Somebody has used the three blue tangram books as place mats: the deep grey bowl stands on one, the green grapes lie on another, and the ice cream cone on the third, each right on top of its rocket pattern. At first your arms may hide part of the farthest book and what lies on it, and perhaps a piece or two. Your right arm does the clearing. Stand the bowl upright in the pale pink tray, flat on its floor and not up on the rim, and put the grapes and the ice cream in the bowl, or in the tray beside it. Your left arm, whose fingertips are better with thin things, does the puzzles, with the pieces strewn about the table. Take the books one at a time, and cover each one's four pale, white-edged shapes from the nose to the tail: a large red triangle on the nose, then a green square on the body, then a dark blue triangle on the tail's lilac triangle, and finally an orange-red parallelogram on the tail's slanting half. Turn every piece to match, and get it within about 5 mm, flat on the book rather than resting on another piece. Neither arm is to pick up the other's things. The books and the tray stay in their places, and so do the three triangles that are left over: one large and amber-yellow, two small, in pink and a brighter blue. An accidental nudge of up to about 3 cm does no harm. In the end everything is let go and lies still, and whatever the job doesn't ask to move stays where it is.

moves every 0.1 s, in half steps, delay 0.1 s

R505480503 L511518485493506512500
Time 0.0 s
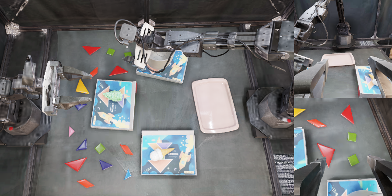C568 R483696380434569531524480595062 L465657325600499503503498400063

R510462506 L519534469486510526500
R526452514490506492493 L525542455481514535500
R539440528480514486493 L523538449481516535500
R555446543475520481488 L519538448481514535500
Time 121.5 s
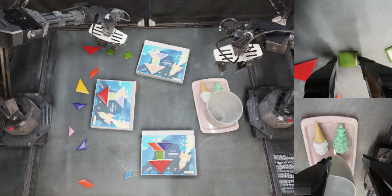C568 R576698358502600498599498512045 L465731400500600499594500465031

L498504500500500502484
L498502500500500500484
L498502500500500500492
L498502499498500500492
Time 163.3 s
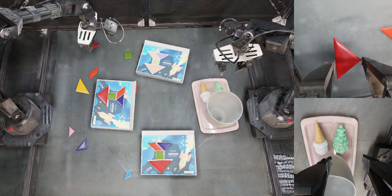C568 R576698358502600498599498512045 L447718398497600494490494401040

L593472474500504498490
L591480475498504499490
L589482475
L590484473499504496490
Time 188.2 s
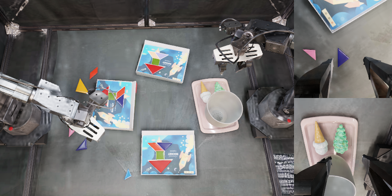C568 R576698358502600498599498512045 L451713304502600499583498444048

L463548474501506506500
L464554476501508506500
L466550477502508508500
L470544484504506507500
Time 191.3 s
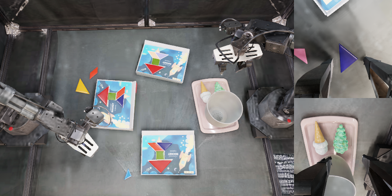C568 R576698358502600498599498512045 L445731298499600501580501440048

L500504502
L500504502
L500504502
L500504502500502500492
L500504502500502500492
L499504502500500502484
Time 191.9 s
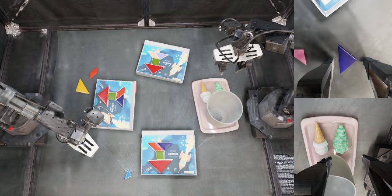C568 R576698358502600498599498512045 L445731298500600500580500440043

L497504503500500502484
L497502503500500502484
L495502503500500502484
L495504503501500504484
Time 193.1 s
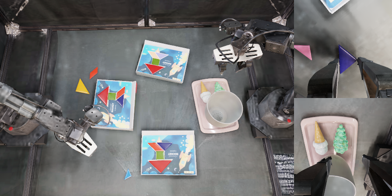C568 R576698358502600498599498512045 L444725299497600501578503437028

L548418540496524493490
L558450554496522493490
L564470561496518493490
L547478542499510494490
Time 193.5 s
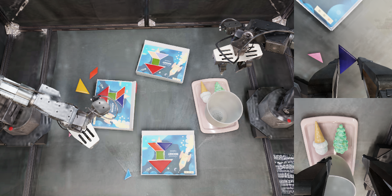C568 R576698358502600498599498512045 L451716307499600500566500425028

L549484542499510494490
L555486549499518494490
L564486563499518494490
L548486546499510494490
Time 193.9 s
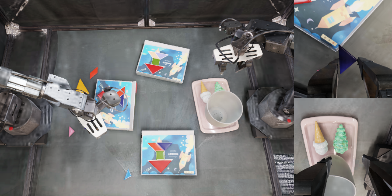C568 R576698358502600498599498512045 L458715316500600499558500419028

L550484546499512494490
L557484550498516492490
L564484565498518492490
L550484548498512492490
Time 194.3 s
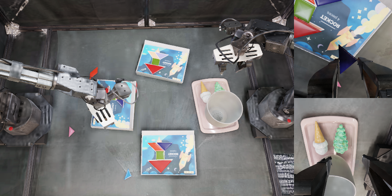C568 R576698358502600498599498512045 L465715325500600499549499413028

L550484548499512494490
L557484552500516492490
L566482565500518492490
L551482550500510492490
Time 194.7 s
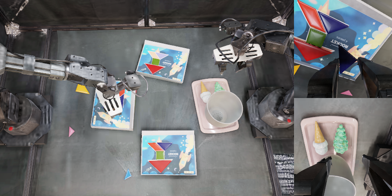C568 R576698358502600498599498512045 L471715332501600498542498409028

L551482550498512492490
L556480555500516492490
L565480567500518492490
L549480552500510492490
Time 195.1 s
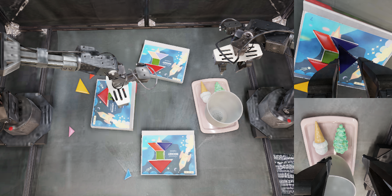C568 R576698358502600498599498512045 L480715342502600497531497405028

L549480552500512492490
L557478559500516492490
L565476569500520492490
L551476552502512491490
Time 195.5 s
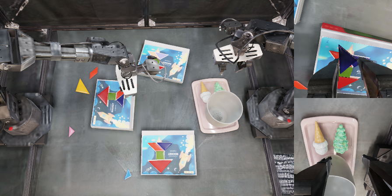C568 R576698358502600498599498512045 L486715350502600496522496403028

L549476552502512489490
L556474557502516489490
L565472569502518489490
L550472556502510489490
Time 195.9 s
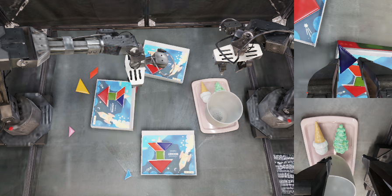C568 R576698358502600498599498512045 L493715359503600496512496401028

L550472554502512489490
L557470559502518489490
L565468567502520489490
L547468553502512489490
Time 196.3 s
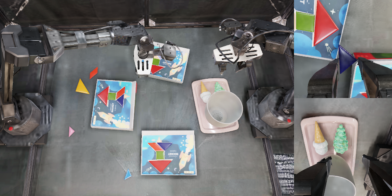C568 R576698358502600498599498512045 L502715369504600495500495400028

L548468555502512489490
L555466561502516489490
L563464569504518489490
L548464555504512489490
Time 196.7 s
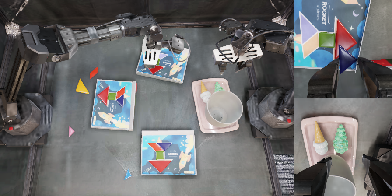C568 R576698358502600498599498512045 L509715378505600494490495401028

L544470547503512487490
L543476545503514487490
L543478543503514487490
L538474540503512487490
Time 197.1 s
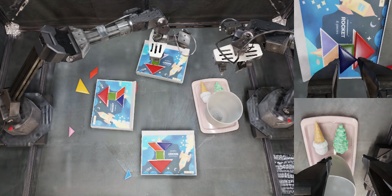C568 R576698358502600498599498512045 L515717385506600494481495402028

L531472536504510489490
L524468523504506489490
L518470516502502489490
L517474510502500489490
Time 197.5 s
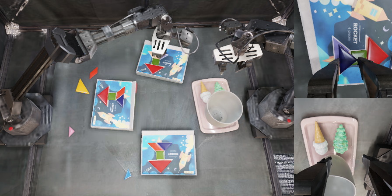C568 R576698358502600498599498512045 L517719389507600494477496403028

L515478511502500491490
L515476511504500491490
L515476513504500491490
L515476513504500489490
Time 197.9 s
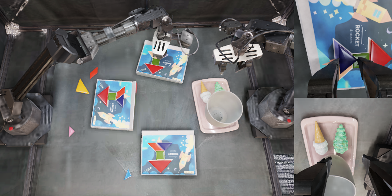C568 R576698358502600498599498512045 L517722389506600494477495403028

L515472511504500489490
L513466511504500489490
L510466508502500491490
L510464508502500491490
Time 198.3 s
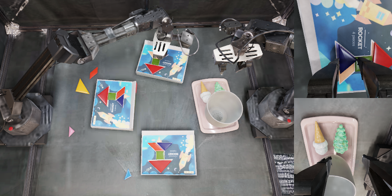C568 R576698358502600498599498512045 L518723390507600494477496403028

L510464508502500491490
L508466508502500491490
L508466508503500493490
L508468506503500493490
L507470504503500493490
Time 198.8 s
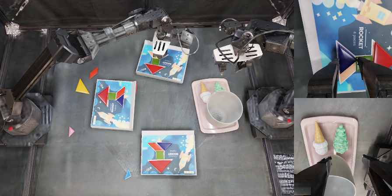C568 R576698358502600498599498512045 L518722390508599494477496403028

L505476503
L504488499
hold
hold
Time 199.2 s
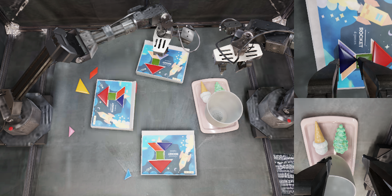C568 R576698358502600498599498512045 L519719391511599495477498403028

hold
L500506500
L500512500
L500516500
L496522501
L496524499
L496524499
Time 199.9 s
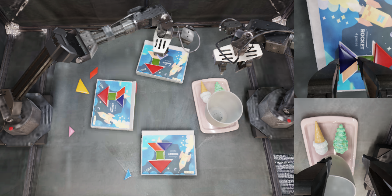C568 R576698358502600498599498512045 L520720391512599496477498403028

L496524499
L496522499
L495520497
L493518497
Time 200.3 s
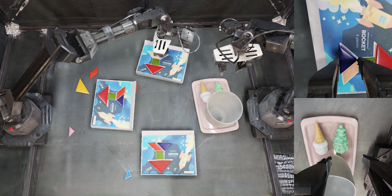C568 R576698358502600498599498512045 L520721391512599496477499403028

L493518497
L493516497
L496514499
L496512501
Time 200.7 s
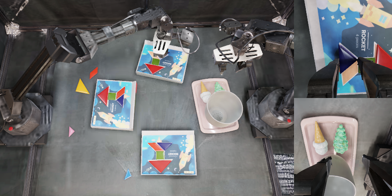C568 R576698358502600498599498512045 L520722391512599496477498403028

L496512499
L498512499
L498512499
L498510500
L498506500
hold
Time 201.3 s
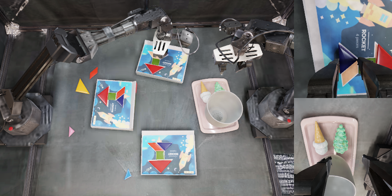C568 R576698358502600498599498512045 L519723391511599495477498403028

hold
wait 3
L498504500
hold
hold
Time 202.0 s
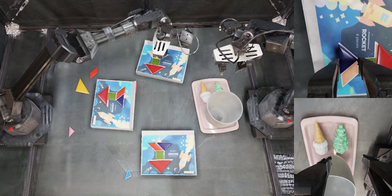C568 R576698358502600498599498512045 L519724391511599495477498403028

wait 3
L502496500
L500496500
L500496502
hold
hold
L500496500
hold
L500498500500498500514
L500496500500498500508
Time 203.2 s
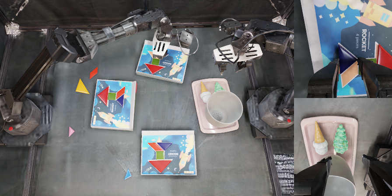C568 R576698358502600498599498512045 L519724391511599495477498403031

hold
hold
hold
hold
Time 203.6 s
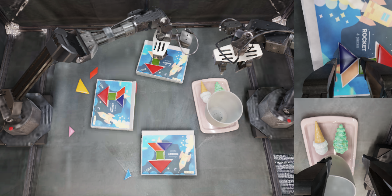C568 R576698358502600498599498512045 L519724391511599495478497403036

L502492501
L504486501
L500466502
L496450501
L472446494500488500500
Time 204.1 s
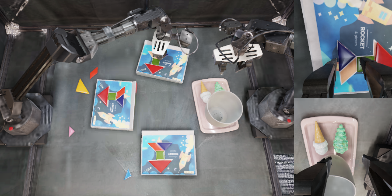C568 R576698358502600498599498512045 L518722390509599494478496403036

L448446489500474500500
L449466493500476502500
L442484491500476502500
L431498485499474504500
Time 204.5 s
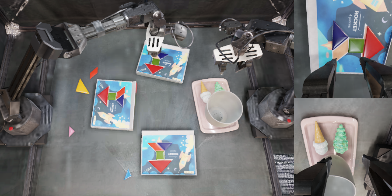C568 R576698358502600498599498512045 L509715388508600495492496400036

L433498485499476502500
L428500484499474504506
L422504483499470504506
L428506484501474504500
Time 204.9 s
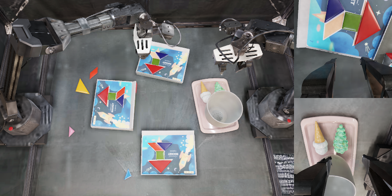C568 R576698358502600498599498512045 L496714385507600495510495401040

L429504486501474504500
L425508485499472504500
L429506486499474504500
L427508484499474504500
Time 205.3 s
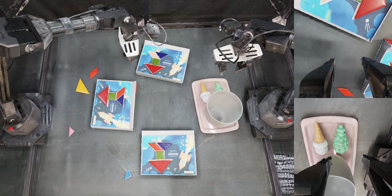C568 R576698358502600498599498512045 L484713382506600497527495404041

L422510483499472504500
L428510484499474506500
L427512484501474506500
L422512481499472506500
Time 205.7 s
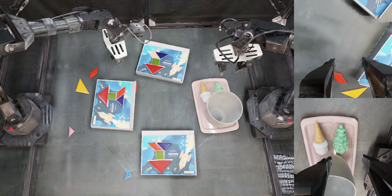C568 R576698358502600498599498512045 L473713380505600497542496409041

L428512484499474504500
L425516485499474506500
L420520482499472506500
L427518484499476506500
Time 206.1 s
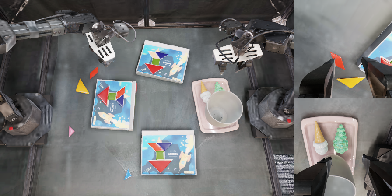C568 R576698358502600498599498512045 L460713377503600499557497418041

L443536486499476506500
L461548491499478506500
L470554493499482506500
L474548494497486507500
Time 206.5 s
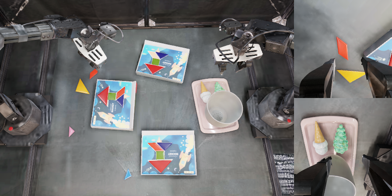C568 R576698358502600498599498512045 L451717375502600500570499429041

L478540495497490507500
L485540495497494507500
L488542494496498507500
L490542494496500507500
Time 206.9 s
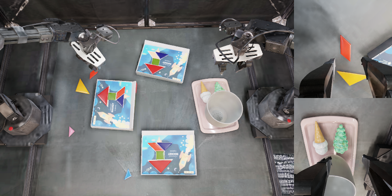C568 R576698358502600498599498512045 L449720375502600501573499432041

L490542494495502505500
L490542494495502505500
L490540494496502507500
L490536494496502507500
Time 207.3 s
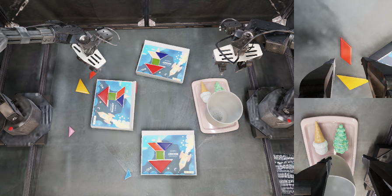C568 R576698358502600498599498512045 L449724375502600501574499432041

L490530494496502507500
L492526494495502505500
L490524494495502505500
L490524494496502507500
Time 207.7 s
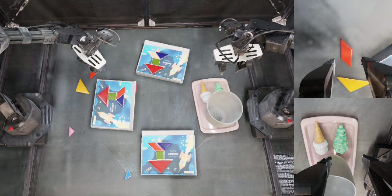C568 R576698358502600498599498512045 L449725375502600501574499432041

L490524494496502507500
L492518494497502505500
L495510497
L500504498
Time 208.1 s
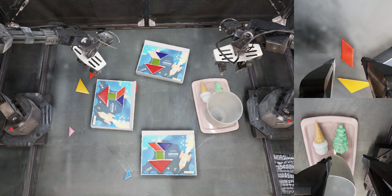C568 R576698358502600498599498512045 L448727374500600499573500432041

hold
hold
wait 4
L500506502500502500500
L500514502500506500500
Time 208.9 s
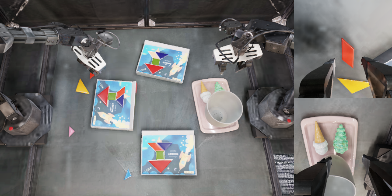C568 R576698358502600498599498512045 L448728374499600499573500432041

L502516501
L500516502
L500512500
L500512500
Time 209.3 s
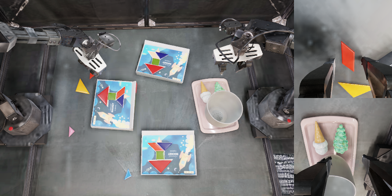C568 R576698358502600498599498512045 L448730374500600499571500430041

L500508500
L500506500
L500504500
hold
L500504500500500500492
L500504500500500500492
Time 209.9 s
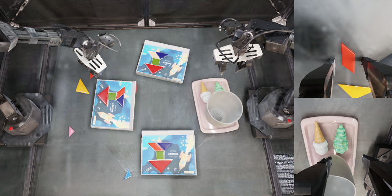C568 R576698358502600498599498512045 L448731374500600499571500430039

L499504502500500500484
L497504503500500500484
L495504503500500502484
L495504503500500502486
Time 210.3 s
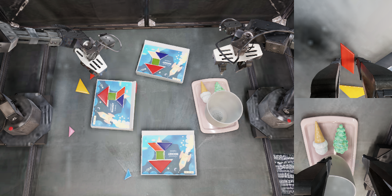C568 R576698358502600498599498512045 L449731374500600499571499430022

L495504503500500502487
L495504503500500502492
L495504503500498502492
L497498503500498502492
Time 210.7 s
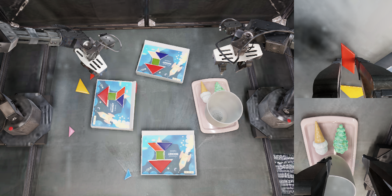C568 R576698358502600498599498512045 L449731374500600499571499430020

L497494505
L497474505
L499454506
L511432510503484495490
